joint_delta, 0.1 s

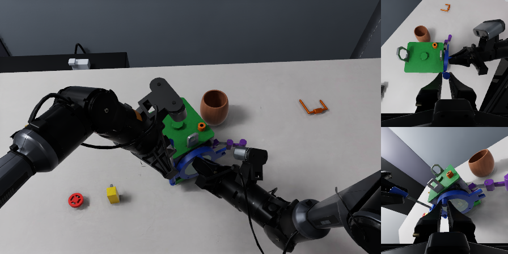R joints 44 111 -30 -2 -62 47, 338 -30 106, 75 62 -23, 31 -64 -70, 12. L joints -40 98 -80 -18 52 36, 330 39 189, 26 -43 -86, -87 -50 -1, 14. Camera -8 16 719, 59 -4 -81, -6 -100 0

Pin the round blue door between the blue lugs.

R500500500500500500488 L499499500505505496486
